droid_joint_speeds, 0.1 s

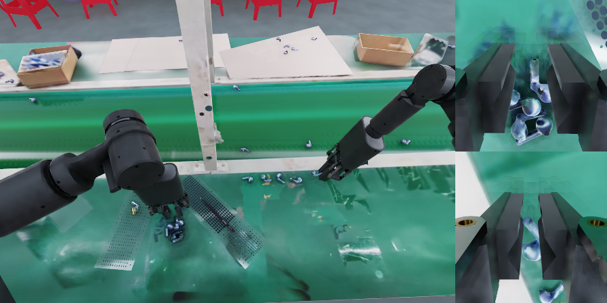R joints -32 75 73 -42 33 95 103, 642 -321 39, 4 19 -98, -98 20 0, 9. L joints -137 -105 151 -63 -34 98 -75, 524 109 29, 0 0 -100, 24 -97 0, 20. Torso joints 111. Base. Camera 308 -45 613, 58 1 -81, 1 -100 -1

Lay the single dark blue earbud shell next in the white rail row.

[-0.01, 0.01, 0.00, 0.03, 0.00, -0.04, -0.02, 1.00, 0.01, -0.01, 0.00, 0.03, 0.01, -0.02, 0.00, 0.73, 0.000, 0.000, 0.000, 0.00]
